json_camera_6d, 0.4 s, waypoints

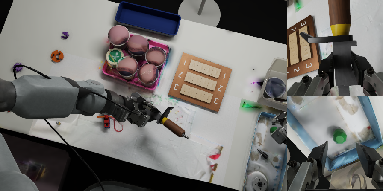R 479 117 1252, 3 20 98, -67 -72 17, 46. L 45 68 1225, 66 19 73, -47 86 20, 24. Camera 1317, 0 -22 -97
{"right": {"position": [0.479, 0.117, 1.252], "rotation": [-0.741, 0.663, -0.109, -0.671, -0.723, 0.166], "gripper": 0.046}, "left": {"position": [0.045, 0.068, 1.225], "rotation": [0.584, 0.477, -0.657, -0.471, 0.858, 0.205], "gripper": 0.024}}

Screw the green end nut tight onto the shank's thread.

{"right": {"position": [0.483, 0.122, 1.275], "rotation": [-0.739, 0.665, -0.107, -0.673, -0.721, 0.168], "gripper": 0.046}, "left": {"position": [0.046, 0.069, 1.225], "rotation": [0.583, 0.478, -0.657, -0.473, 0.857, 0.204], "gripper": 0.000}}
